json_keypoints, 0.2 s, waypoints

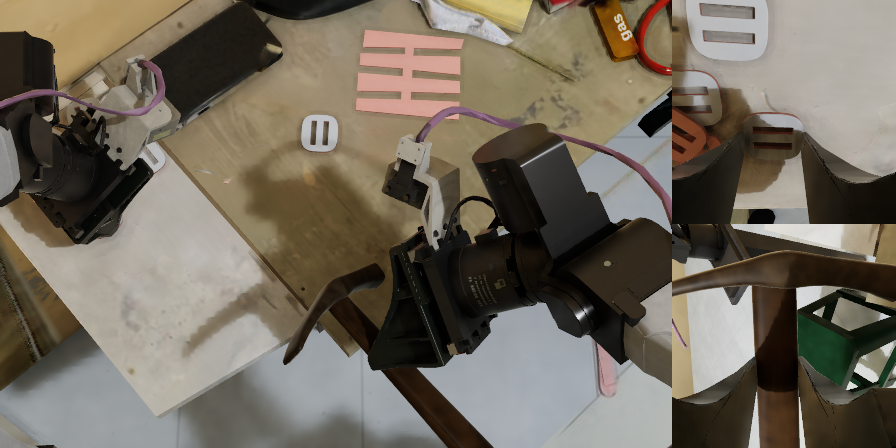R 139 -29 141, -6 81 -59, 53 -47 -70, 29. L 308 258 17, 22 -29 -93, -76 -65 2, 41. Camera -16 13 882, 34 0 -94, 0 -100 0
{"right": {"points": [146.3, -126.0, 211.3, 126.1, -17.7, 157.9, 151.8, -40.8, 123.6]}, "left": {"points": [282.1, 292.3, 128.8, 285.3, 237.7, 17.7, 331.6, 277.7, 16.3]}}

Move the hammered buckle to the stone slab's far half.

{"right": {"points": [146.2, -125.8, 211.5, 133.8, -24.3, 147.9, 144.3, -33.8, 133.9]}, "left": {"points": [286.3, 293.8, 131.5, 296.0, 240.6, 21.5, 334.3, 272.8, 20.6]}}
